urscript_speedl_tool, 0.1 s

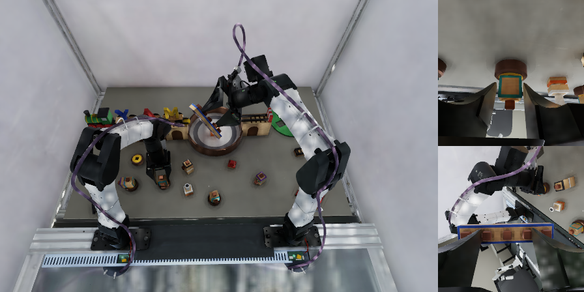R -14 581 492, -86 51 9, 51 86 1, 78. L -215 863 400, 5 97 -25, 98 0 20, 39. Camera 902, 1 84 54, 100 -2 0

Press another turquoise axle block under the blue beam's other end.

speedl(in_tool([0.000, 0.000, 0.000, 0.00, 0.00, 0.00]), a=5) # right
rq_move(143) # right
speedl(in_tool([0.000, 0.000, 0.000, 0.00, 0.00, 0.00]), a=5) # left
rq_move(136) # left
